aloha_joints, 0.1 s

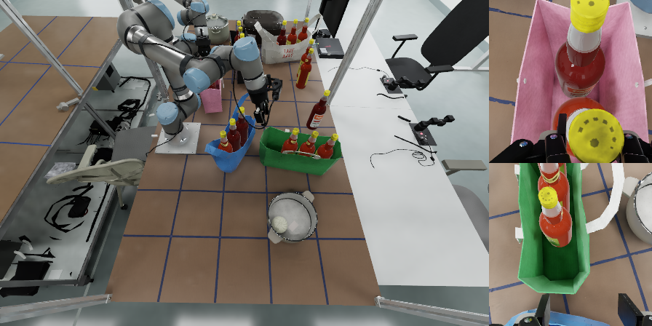R joints 55 -98 99 -109 -83 -21, 511 -531 372, 30 -7 -95, -24 -97 0, 66. L joints -120 -57 -137 -57 70 46, 175 14 243, 8 -45 -89, -98 -20 1, 37. Camera 425 -1127 1007, 0 50 -86, 100 2 1
[-2.090, -1.002, -2.394, -0.987, 1.220, 0.795, 0.42, 0.960, -1.712, 1.733, -1.911, -1.455, -0.360, 0.75]

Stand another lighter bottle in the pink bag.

[-2.088, -1.007, -2.405, -0.969, 1.220, 0.797, 0.00, 0.960, -1.712, 1.733, -1.911, -1.455, -0.360, 0.76]
